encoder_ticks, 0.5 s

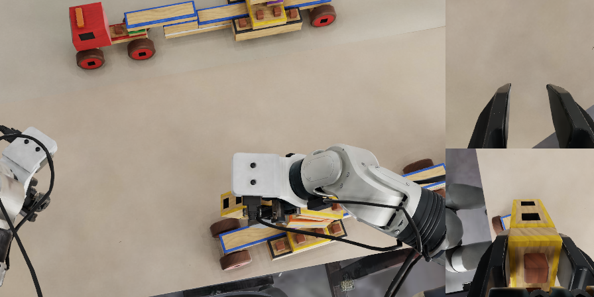R joints -128 -77 90 -20 86 51 44, 230 -40 213, 4 52 -85, 100 -9 -1, 31. L joints -107 81 -98 12 -44 60 -64, 288 282 123, 13 -11 -99, -65 -76 0, 30. Camera 70 17 929, 31 -3 -95, -10 -100 0
593,1172,3068,1820,3027,2627,2546,31,835,2973,935,2180,1547,2736,1321,30

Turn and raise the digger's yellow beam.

677,967,3060,1813,3013,2411,2670,0,835,2973,935,2180,1547,2736,1321,29
